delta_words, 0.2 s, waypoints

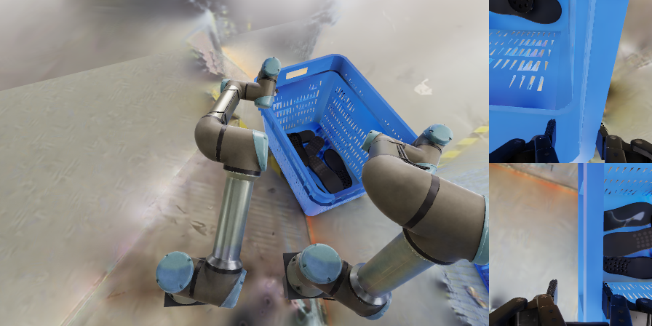R 600 989 529, -2 100 5, -36 -5 93, 49. L 74 981 1043, -10 86 51, -93 11 -36, 45. Camera 1458, -1 85 52, 100 1 0

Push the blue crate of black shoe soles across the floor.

R right 1 near 13 cw 2 close 1 L right 18 away 5 tipaway 1 cw 2 close 1
